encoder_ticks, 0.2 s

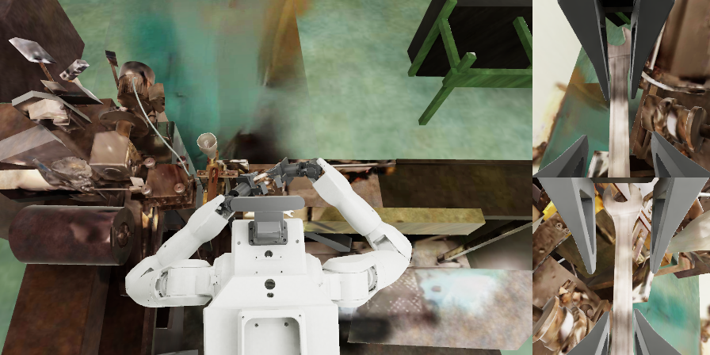R joints -22 -43 34 116 8 6 57, 488 -6 214, 13 85 -51, 64 32 70, 19. L joints 4 40 -33 -134 -23 37 29, 465 42 215, 73 -54 -42, -64 -30 -71, 48. Camera -135 2 1397, 46 0 -89, 0 -100 0
1801,1553,2434,3371,2136,2116,2692,19,2098,2505,1671,522,1781,2472,2380,48

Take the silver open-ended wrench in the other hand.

1801,1553,2434,3371,2136,2116,2692,0,2107,2498,1664,532,1777,2465,2380,49
